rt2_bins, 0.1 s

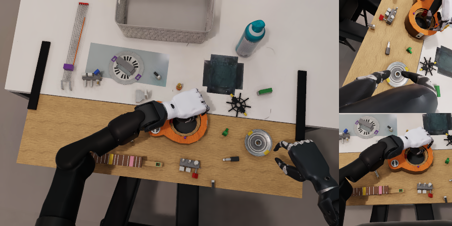R 396 -332 173, 6 53 -85, 91 31 26, 19, tips -16 97 167, -16 141 177, -33 104 137, -39 104 115, -53 104 115. L 499 -104 70, -32 -39 -86, 48 -85 20, 17, tips 42 111 146, 41 158 145, 50 116 106, 63 116 91, 86 113 82. Camera 297 -33 1038, 20 3 -98, 14 -99 0

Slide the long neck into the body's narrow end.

0 128 128 128 128 128 128 163 128 128 128 128 128 128 128 128 128 128 128 128 128 128 128 130 129 130 128 127 128 162 128 128 128 128 128 128 128 128 128 128 128 128 128 128 128
